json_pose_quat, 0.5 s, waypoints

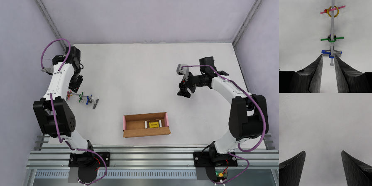R 344 -161 100, 26 74 -62, 94 -34 0, 65. L 318 384 152, 9 47 -88, 97 -25 -3, 20. Camera -167 21 946, 50 4 -87, 0 -100 -4
{"right": {"position": [0.344, -0.161, 0.100], "rotation": [0.250, -0.737, -0.519, -0.354], "gripper": 0.065}, "left": {"position": [0.318, 0.384, 0.152], "rotation": [0.164, -0.769, -0.589, -0.187], "gripper": 0.020}}

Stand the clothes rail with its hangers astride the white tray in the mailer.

{"right": {"position": [0.344, -0.161, 0.101], "rotation": [0.250, -0.737, -0.518, -0.354], "gripper": 0.066}, "left": {"position": [0.327, 0.394, 0.133], "rotation": [0.166, -0.762, -0.592, -0.204], "gripper": 0.021}}
